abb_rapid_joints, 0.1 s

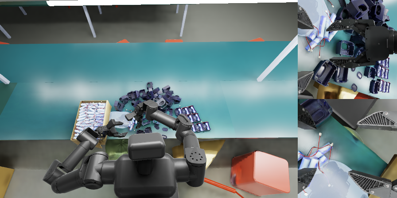R joints -56 -9 74 -71 12 16 74, 420 117 65, -20 33 -92, 79 61 5, 79. L joints 14 57 -10 -122 25 28 -36, 366 174 102, 35 -69 -64, -89 -46 0, 86. Camera -93 -23 1317, 52 0 -86, -1 -100 -1
T_ROB_R: MoveAbsJ [-56.5,-9.0,73.6,-70.5,12.2,16.0,74.5], vmax, fine, tool0;
T_ROB_R: g_MoveTo 79.3;
T_ROB_L: MoveAbsJ [14.4,57.5,-9.8,-122.2,24.6,27.8,-35.7], vmax, fine, tool0;
T_ROB_L: g_MoveTo 85.9;

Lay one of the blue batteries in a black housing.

T_ROB_R: MoveAbsJ [-56.5,-6.8,72.1,-67.2,8.6,20.9,71.1], vmax, fine, tool0;
T_ROB_R: g_MoveTo 79.7;
T_ROB_L: MoveAbsJ [11.9,57.6,-11.9,-120.5,23.8,27.1,-37.1], vmax, fine, tool0;
T_ROB_L: g_MoveTo 85.5;
